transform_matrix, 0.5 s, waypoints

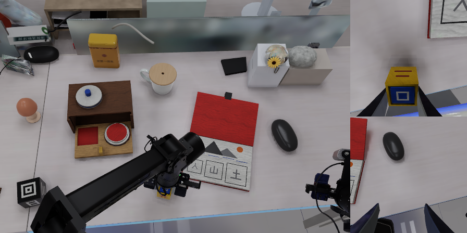R 233 -430 169, 63 -14 -77, -21 -98 0, 59. L 266 -29 54, -1 1 -100, -30 -95 -1, 38. Camera 30 15 865, 49 -9 -86, -7 -100 7
right matrix: 0.748 -0.214 0.629 0.233 -0.162 -0.977 -0.139 -0.430 0.644 0.002 -0.765 0.169; gripper: 0.059
left matrix: 0.955 -0.297 -0.006 0.266 -0.297 -0.955 0.009 -0.029 -0.008 -0.007 -1.000 0.054; gripper: 0.038

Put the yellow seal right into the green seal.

right matrix: 0.748 -0.214 0.628 0.233 -0.162 -0.977 -0.139 -0.430 0.644 0.002 -0.765 0.169; gripper: 0.060
left matrix: 0.997 0.052 -0.058 0.257 0.045 -0.993 -0.111 0.046 -0.063 0.108 -0.992 0.119; gripper: 0.000
